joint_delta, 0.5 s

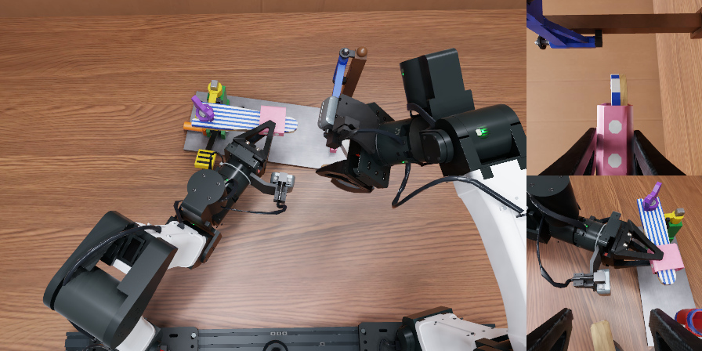R joints 15 81 89 -72 -40 -53, 272 -72 296, 17 69 -71, 97 -24 0, 58. L joints -32 101 27 73 4 92, 367 13 169, 81 -58 -1, 0 3 -100, 23. Camera 27 32 912, 33 -1 -95, -2 -100 0

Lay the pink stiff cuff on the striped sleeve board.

R500500500500500500501 L514520484545538500477
